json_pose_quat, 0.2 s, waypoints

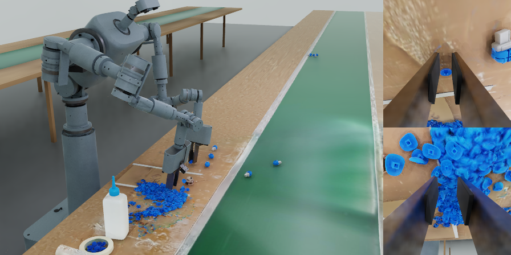R 382 -225 43, -19 2 -98, -13 -99 0, 26. L 369 73 25, -4 -17 -98, 97 -23 0, 16. Camera 987 -1685 865, -31 89 -34, 94 33 0
{"right": {"position": [0.382, -0.225, 0.043], "rotation": [0.005, -0.993, 0.067, 0.098], "gripper": 0.026}, "left": {"position": [0.369, 0.073, 0.025], "rotation": [0.054, 0.780, 0.619, -0.070], "gripper": 0.016}}

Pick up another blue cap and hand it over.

{"right": {"position": [0.382, -0.225, 0.041], "gripper": 0.025}, "left": {"position": [0.369, 0.072, 0.023], "rotation": [0.055, 0.782, 0.617, -0.071], "gripper": 0.011}}
